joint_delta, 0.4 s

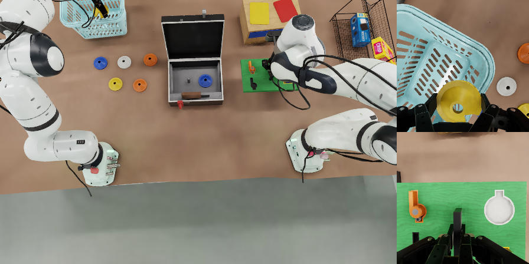R joints 13 -27 16 -157 9 132 23, 322 -348 192, 0 0 -100, -3 -100 0, 13. L joints 0 30 -9 -86 5 115 49, 688 449 206, -2 0 -100, -85 -53 2, 76. Camera -156 16 1217, 20 0 -98, -6 -100 -1

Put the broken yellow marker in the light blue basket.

R500500500500500500500487 L502559506599510471518460
